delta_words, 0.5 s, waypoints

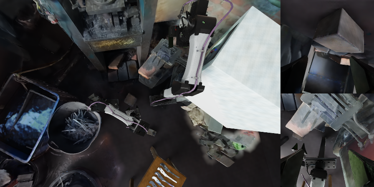R 236 583 392, -6 90 43, 99 2 10, 87. L -27 1193 69, 12 86 49, -95 25 -21, 81. Camera 1323, 4 98 18, 100 -4 0

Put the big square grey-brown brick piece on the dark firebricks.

L left 6 up 2 away 6 tipaway 1 tipleft 2 close 1
